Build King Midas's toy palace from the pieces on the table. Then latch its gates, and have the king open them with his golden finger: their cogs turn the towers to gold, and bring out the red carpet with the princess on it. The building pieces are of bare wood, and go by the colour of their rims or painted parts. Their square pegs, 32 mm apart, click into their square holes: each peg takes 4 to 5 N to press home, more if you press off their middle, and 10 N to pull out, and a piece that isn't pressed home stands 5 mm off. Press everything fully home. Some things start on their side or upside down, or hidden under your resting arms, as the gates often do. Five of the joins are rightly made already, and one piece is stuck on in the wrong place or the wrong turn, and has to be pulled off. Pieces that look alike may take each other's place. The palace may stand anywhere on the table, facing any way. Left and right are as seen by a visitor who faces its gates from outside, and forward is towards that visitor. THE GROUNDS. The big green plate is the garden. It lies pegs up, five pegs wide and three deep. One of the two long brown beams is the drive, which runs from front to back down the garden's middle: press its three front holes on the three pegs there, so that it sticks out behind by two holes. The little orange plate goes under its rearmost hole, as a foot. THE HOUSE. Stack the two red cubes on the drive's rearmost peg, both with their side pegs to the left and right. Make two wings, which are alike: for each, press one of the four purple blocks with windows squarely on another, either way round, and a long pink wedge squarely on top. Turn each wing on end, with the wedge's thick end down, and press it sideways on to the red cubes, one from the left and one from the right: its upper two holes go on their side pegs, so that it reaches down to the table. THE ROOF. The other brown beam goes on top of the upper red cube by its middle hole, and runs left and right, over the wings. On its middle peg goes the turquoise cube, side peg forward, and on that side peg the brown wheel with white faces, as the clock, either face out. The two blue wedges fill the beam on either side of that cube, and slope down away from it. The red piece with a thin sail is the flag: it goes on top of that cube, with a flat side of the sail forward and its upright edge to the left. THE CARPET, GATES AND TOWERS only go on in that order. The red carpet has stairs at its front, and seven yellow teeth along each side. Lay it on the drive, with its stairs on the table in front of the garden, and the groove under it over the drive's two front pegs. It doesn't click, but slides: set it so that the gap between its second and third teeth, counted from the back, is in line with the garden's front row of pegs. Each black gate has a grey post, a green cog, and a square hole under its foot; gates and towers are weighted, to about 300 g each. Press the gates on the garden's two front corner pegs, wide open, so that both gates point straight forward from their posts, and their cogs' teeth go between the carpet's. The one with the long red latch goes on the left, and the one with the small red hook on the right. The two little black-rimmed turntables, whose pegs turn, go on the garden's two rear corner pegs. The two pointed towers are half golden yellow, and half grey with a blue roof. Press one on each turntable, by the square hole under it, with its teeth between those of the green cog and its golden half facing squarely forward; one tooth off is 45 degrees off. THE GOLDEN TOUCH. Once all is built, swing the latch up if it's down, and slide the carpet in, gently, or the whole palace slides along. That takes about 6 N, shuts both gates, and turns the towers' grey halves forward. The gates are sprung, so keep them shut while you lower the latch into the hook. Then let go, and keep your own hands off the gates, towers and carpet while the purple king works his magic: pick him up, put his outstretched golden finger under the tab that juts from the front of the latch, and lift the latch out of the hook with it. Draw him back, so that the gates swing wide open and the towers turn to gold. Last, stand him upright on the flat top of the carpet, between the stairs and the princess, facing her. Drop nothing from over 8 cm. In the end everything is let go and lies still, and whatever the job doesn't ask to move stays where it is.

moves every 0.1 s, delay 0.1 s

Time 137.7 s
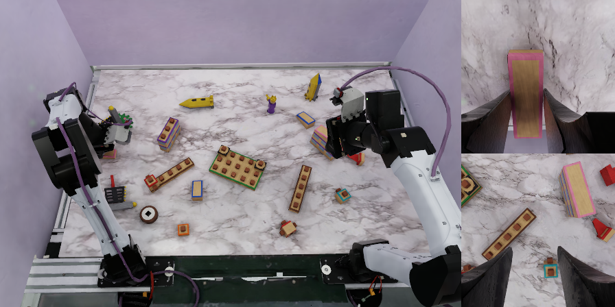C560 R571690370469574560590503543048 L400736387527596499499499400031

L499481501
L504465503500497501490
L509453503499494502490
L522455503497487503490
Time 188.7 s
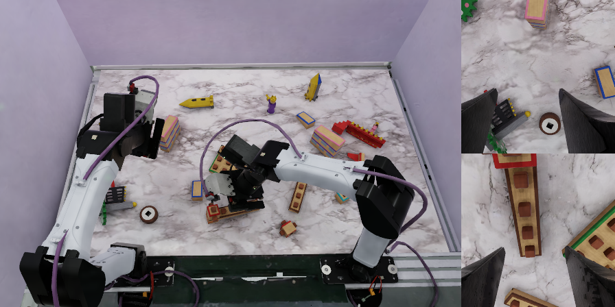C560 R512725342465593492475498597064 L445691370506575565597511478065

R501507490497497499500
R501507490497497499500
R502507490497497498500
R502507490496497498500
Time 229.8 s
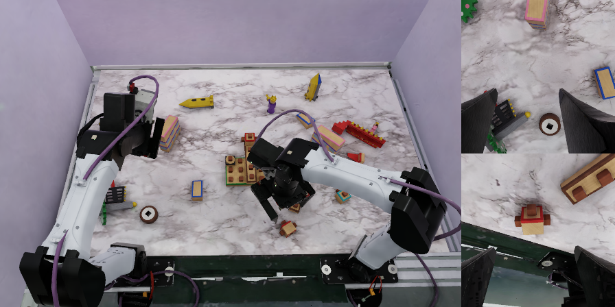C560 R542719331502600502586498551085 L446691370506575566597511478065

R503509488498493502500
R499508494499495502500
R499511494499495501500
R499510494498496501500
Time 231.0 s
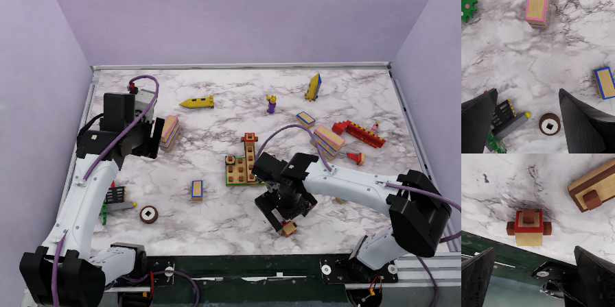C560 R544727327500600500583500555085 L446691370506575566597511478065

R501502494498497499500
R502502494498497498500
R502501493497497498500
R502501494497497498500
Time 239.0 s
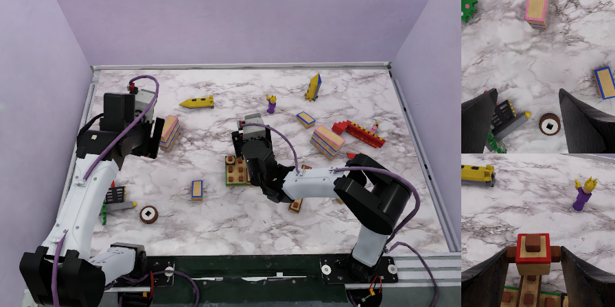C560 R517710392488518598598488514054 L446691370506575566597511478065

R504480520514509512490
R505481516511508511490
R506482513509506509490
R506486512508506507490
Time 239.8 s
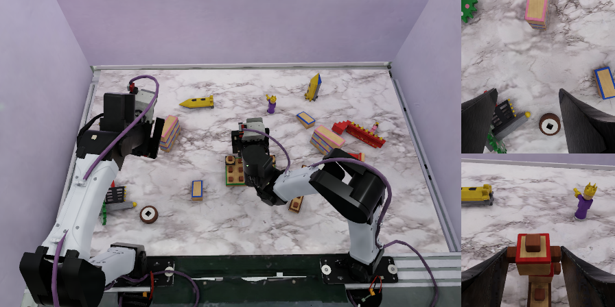C560 R516712396492507599600496508054 L446691370506575566597511478065

R508495508504504503490
R508494507504504503490
R508491508504504503490
R508490508504504503490
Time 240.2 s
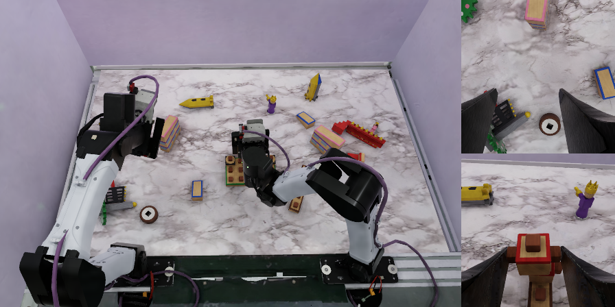C560 R516713396492506600600497508054 L446691370506575566597511478065

R508491508503504502490
R508491508503504502490
R508491507503504502490
R508491507503504502490
R508492507503504502490
R508491507503504502490
R508491507503504502490
R508491507503504502490
R508491507503504502490
R508491507503504502490
R507492507503504502490
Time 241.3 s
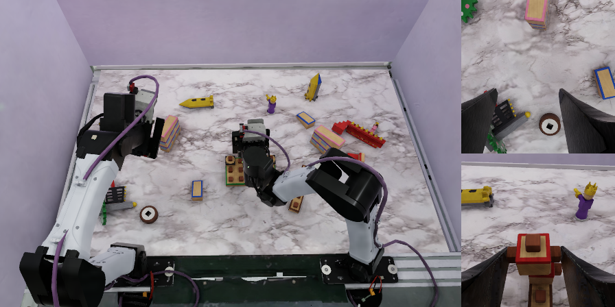C560 R516712396493505600600497507054 L446691370506575566597511478065

R505493505502503501490
R501495503
R499497502
R499497502
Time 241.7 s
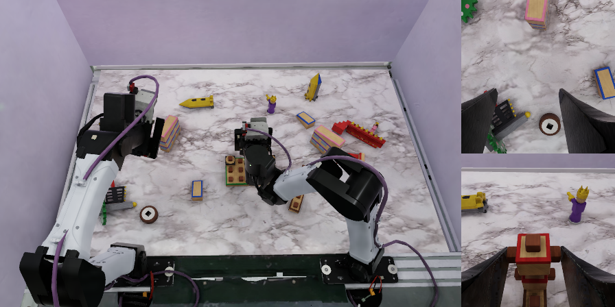C560 R518711397496504600600498504054 L446691370506575566597511478065

R498497502
R498497501
R498497502
R498497502
R498497502
R498497502
R498497502
R498499502501500502490
R499502502
R499504502502501503490
R500505502502501503490
R500503501502501503490
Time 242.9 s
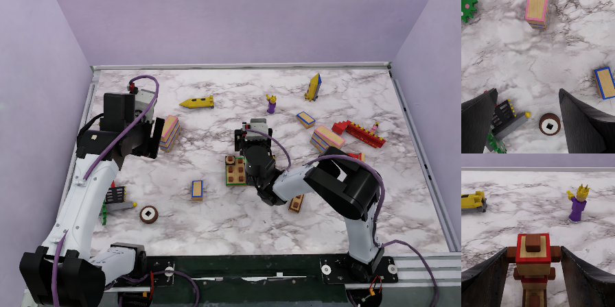C560 R518713398497503600600498504054 L446691370506575566597511478065

R500499501502501503490
R500496500502501503490
R500497500
hold
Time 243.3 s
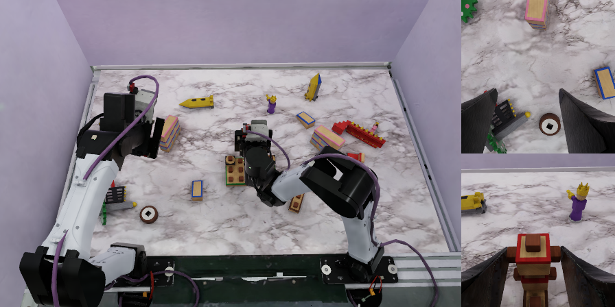C560 R518713398497502600600500503054 L446691370506575566597511478065

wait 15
R499500500
hold
hold
hold
hold
hold
hold
hold
hold
hold
hold
R499501500
R499503500499500499490
R499505500
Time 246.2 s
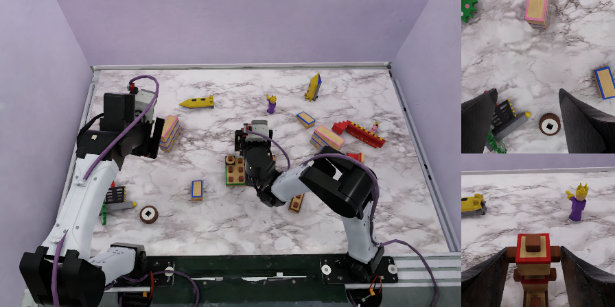C560 R518713398498501600600500502054 L446691370506575566597511478065

R500504500
R500506500
R500506500499500499490
R500506500
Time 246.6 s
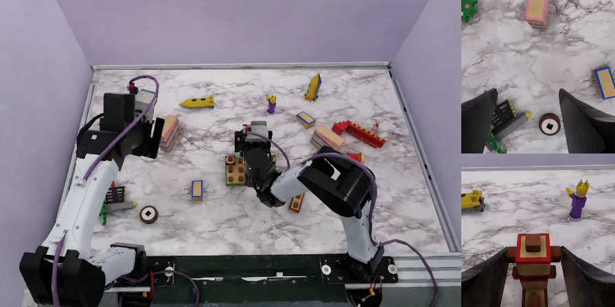C560 R518715398498502600600500502054 L446691370506575566597511478065

R500508500498500498490
R500510500498500498490
R500512499498500497490
R502521497496499495490
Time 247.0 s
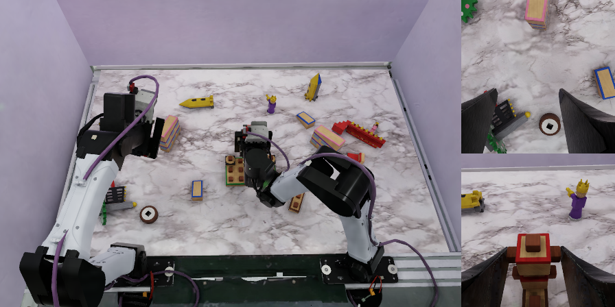C560 R518715398498501600600500502054 L446691370506575566597511478065

R505530495494499492490
R508539493491499488490
R510548491488499484490
R512549489486499482490
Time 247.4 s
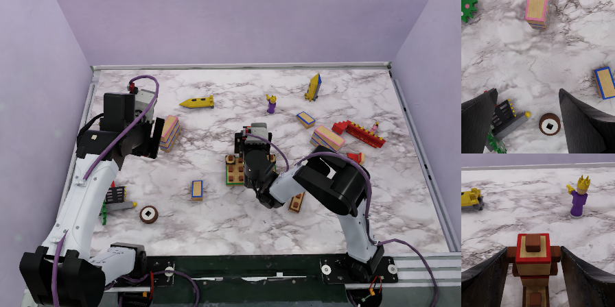C560 R518717398498502600600500502054 L446691370506575566597511478065

R514555487485499480490
R514553488485499481490
R514552488485499482490
R514552488485499482490
R514552488485499482490
R510540490489499486490
R507527493492499490490
R504515496495499494490
R501503499499499498490
R500498499499499499490
R499493499
R499493499
R499493499
R499496499
R499499499
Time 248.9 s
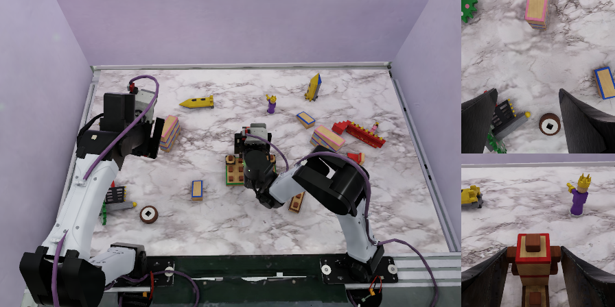C560 R518718398498502600600499502054 L446691370506575566597511478065

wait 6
R500499499500500500519 L502507508495501501500
R500499499500500500519 L504513516491501501500
R500494494500500500518 L506522526486502502500
R499488490 L508525531483502502500
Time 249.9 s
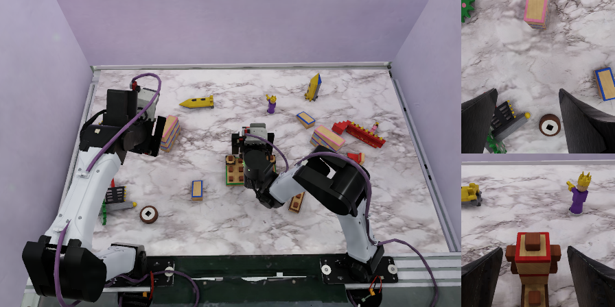C560 R518718398498503600600498502070 L446694373506579562597510477065

R498485488 L507520525485502502500
R498480482 L508519525485502502500
R501482478 L509519524483503502500
R503487480 L507515520486503502500
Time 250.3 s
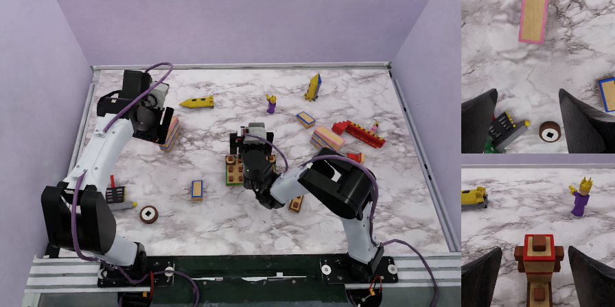C560 R517714395497503600600499503071 L448702383505588548596508475065

R506482475500502500500 L507516519484503502500
R507478470500502499500 L507514515482503502500
R508483474 L506506512486503502500
R512481480497501494493 L507506511486503502500
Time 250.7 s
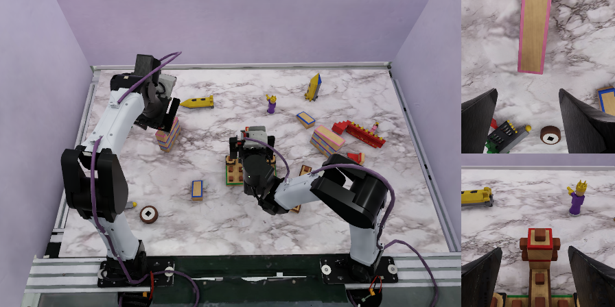C560 R517708388496503600600498504071 L450707393504593536596507473065

R518485488494501487493 L506507504483503502500
R525492495490500479495 L507507509483504502500
R528495500488499476500 L506513511482504502500
R528503505486498473500 L506522504480504502500
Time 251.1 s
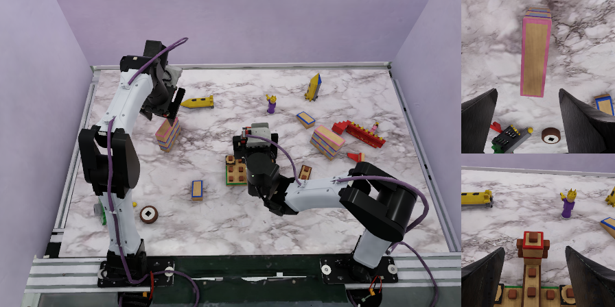C560 R520700384495507600600492505065 L452709402503596527596505471065

R528507511484497472500 L506525502480503502500
R526506512482496473500 L506529500481503502500
R525504512481495475500 L505531498481503502500
R525504511480494477500 L504530493483503502500
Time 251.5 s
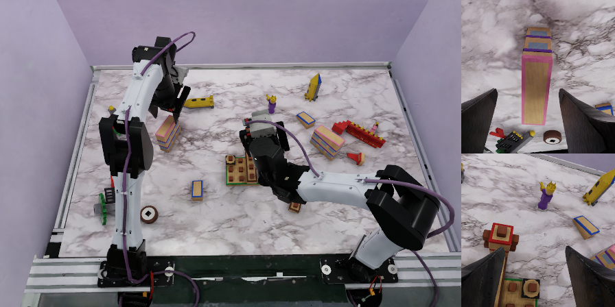C560 R528700388498523597595470509065 L453717409501599514595503469065

R526505510479494478500 L503527489484503501500
R527507509478494479500 L502521483487503501500
R527507507477494480500 L501514484490502500500
R527507507476494482500 L501507486493502500500
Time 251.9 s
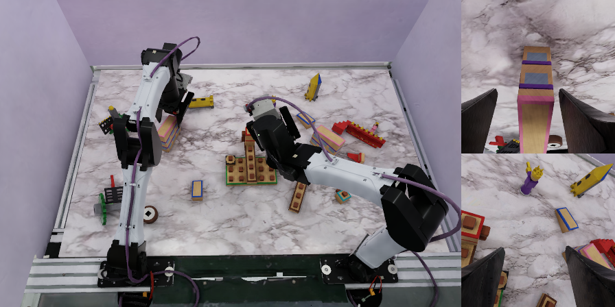C560 R536700392501541591587455520065 L454726410500600505595502468065

R527508506475494483500 L502502489495502500500
R528511506473494484500 L502499491496502499500
R528517505471494485500 L502499490496502500500
R528519504469494486500 L502498491496502499500
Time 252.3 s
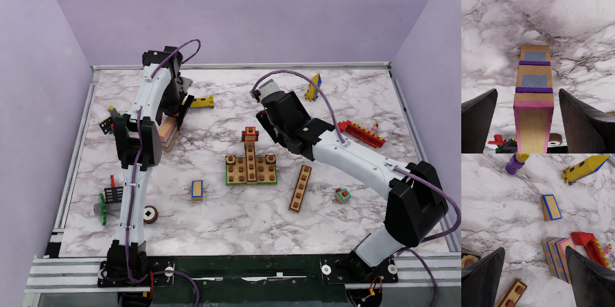C560 R545697395504559581581450532065 L454728409499600502595501468065

R528518504469494488500 L502499491496502499500
R528516503469494491500 L502498491496502499500
R528516502469494493500 L502498491496502499500
R528517501468495495500 L502498492496502499500
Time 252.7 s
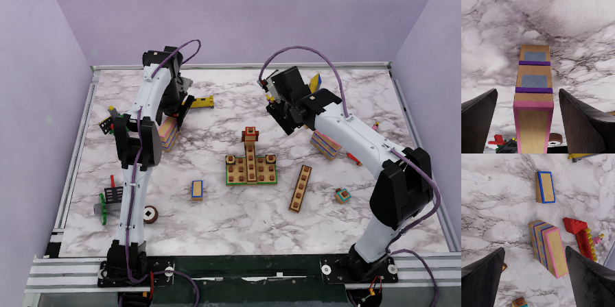C560 R554698398509578562576454547065 L454728409499600502595501468065

R527519501468495497500 L502498492497502499500
R527522500467496499500 L502498492497502499500
R527525498467496501500 L502499492496501499500
R527527496468497503500 L502498491496501499500
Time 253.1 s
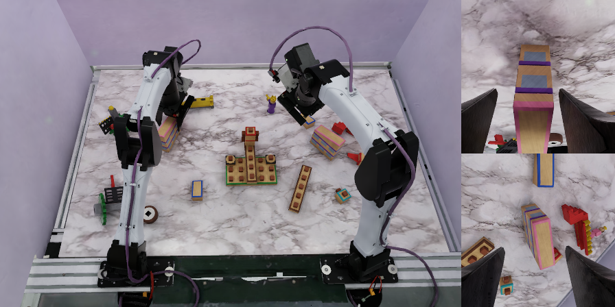C560 R562700402509591540575468558065 L454728409499600502595501468065

R524528495470498504500 L502497492497501499500
R518525492475497503500 L502499492497501499500
R514522491479497504500 L502499492497501499500
R511520490482497504500 L502498491496501499500
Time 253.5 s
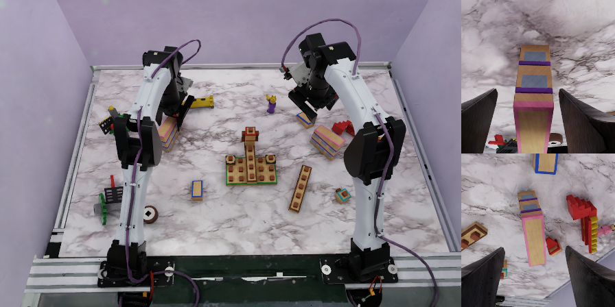C560 R570706404506598518577484562065 L454728409499600502595501468065

R509517492485498504500 L502496492497501499500
R509517495487499504500 L502496493497501499500
R508517496488499503500 L502496494
R506517496491498502500 L502496494
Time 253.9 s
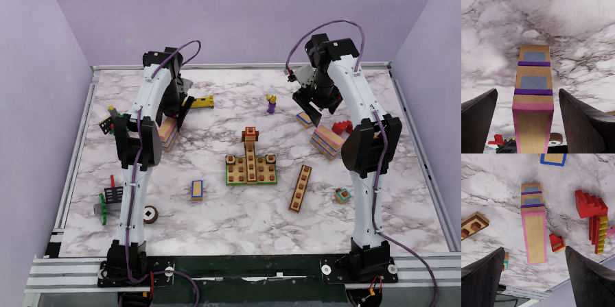C560 R572708403502600506577494563065 L454728409499600501595501468065

R504518497493498502500 L502497494
R503518496494498501500 L502497493497501499500
R502518497494499501500 L502497493
R502515500496499501500 L502497493
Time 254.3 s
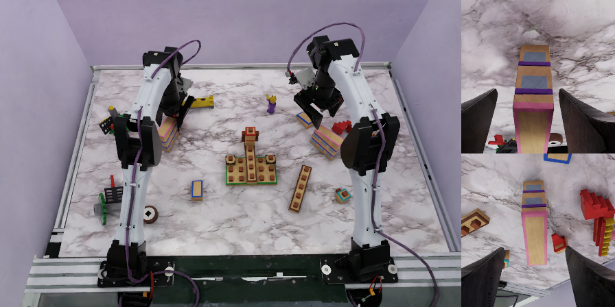C560 R573710402501600502577498564065 L454728409499600501595501468065

R502513501497499501500 L502497493497501499500
R503513501497499501500 L502497493497501499500
R503513501497499500500 L502497493
R503513501497499500500 L502498494
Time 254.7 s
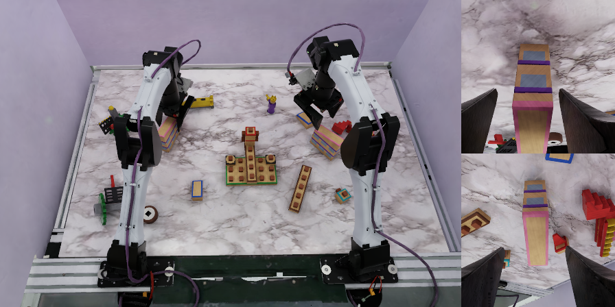C560 R573710401501600501577499564065 L454728408500600501595501468065

R502513501497499500500 L502499496
R502513501497499500500 L501500497
R502513501497499500500 L501502498
R502513501497499500500 L500504498
